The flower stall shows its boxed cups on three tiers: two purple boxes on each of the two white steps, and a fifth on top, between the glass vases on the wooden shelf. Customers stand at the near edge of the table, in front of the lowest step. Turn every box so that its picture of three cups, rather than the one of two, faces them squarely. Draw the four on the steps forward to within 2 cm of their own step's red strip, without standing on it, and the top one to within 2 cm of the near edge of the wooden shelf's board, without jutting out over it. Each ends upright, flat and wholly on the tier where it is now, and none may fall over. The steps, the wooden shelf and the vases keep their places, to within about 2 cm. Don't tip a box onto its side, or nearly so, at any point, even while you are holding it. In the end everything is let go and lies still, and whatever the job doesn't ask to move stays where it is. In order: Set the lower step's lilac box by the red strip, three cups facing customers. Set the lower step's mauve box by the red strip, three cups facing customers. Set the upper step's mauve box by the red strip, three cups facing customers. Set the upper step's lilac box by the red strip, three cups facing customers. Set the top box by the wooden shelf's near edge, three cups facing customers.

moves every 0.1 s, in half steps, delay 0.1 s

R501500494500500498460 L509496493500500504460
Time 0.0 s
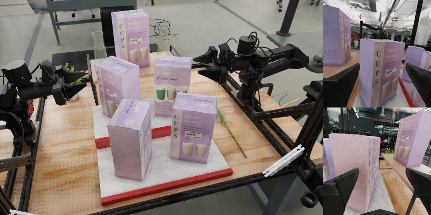C538 R534616462401501490490491599082 L437613432594490531531492405081

R501498490500498498460 L516492484497498508460
R501498488499498496460 L521490480497498508460
R499496488499498496460 L520492484497496508460
R499498488499498496463 L520492484497498508462
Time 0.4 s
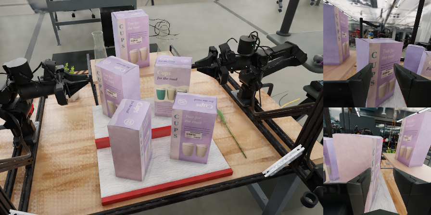C538 R535616459401504488488491599022 L440611429595496532532492406024

R501498490498500498479 L521492480497498508477
R501496488500498498500 L522494483497498508500
R501498488 L522494483497498506500
R501496488498498498500 L522494485497498506500
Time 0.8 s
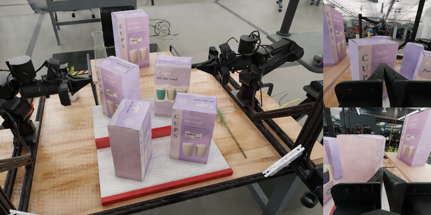C538 R535615457401505487487491599000 L445610425594501533533493406000

R500498486499498496500 L522494483497498508500
R499496488 L522492483497498508500
R501498488499500496500 L522494483497498506500
R501496488499498496500 L522494483497498506500
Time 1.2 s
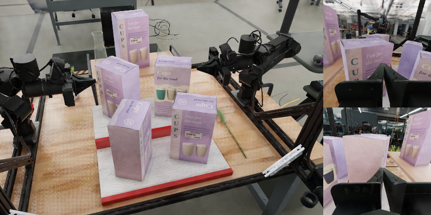C538 R535615454401507486486492599000 L449609421594506535535493407000

R499498488 L522494483497498506500
R499498488500498496500 L522494485497498506500
R502498486 L524496485497500506500
R501496488499498496500 L524496485499500506500
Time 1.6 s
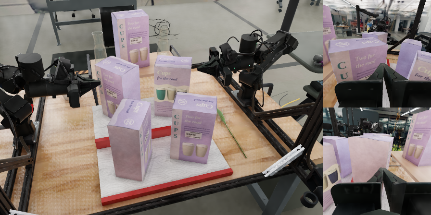C538 R535614452402510485484492598000 L454609418593512535536494407000

R500498486 L524496483499500506500
R499496488498498498500 L522494483497498506500
R500500486500498496500 L524494483
R499496488499498496500 L524494485498500504500
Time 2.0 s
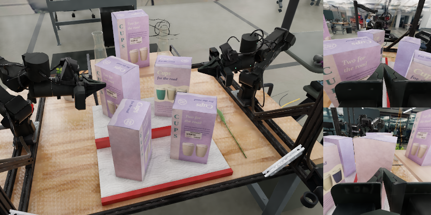C538 R535614449402512483482493598000 L459608415592516536537494407000

R500498486 L524494485499500506500
R499496488499498496500 L524494485499500506500
R500498486 L524496485499500506500
R500496486500498496500 L524498485499498506500
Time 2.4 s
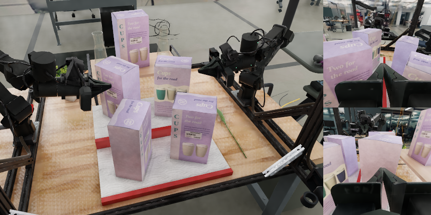C538 R535614447403515482481494598000 L464607412591519536537496407000

R500498484 L524496485
R498498486499498496500 L524496485500500504500
R498498486 L524498485499500506500
R500496486498498498500 L524496485497500506500
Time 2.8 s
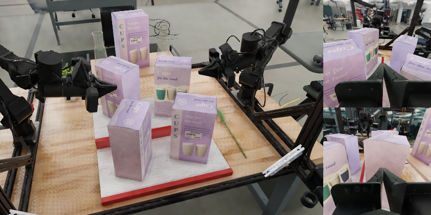C538 R535613443404517480479495598000 L469606409590523536538497407000

R500498484500496496500 L524496485497500506500
R498498486 L524496485
R498498484500498496500 L524498485499500506500
R498498484499496496500 L524496485
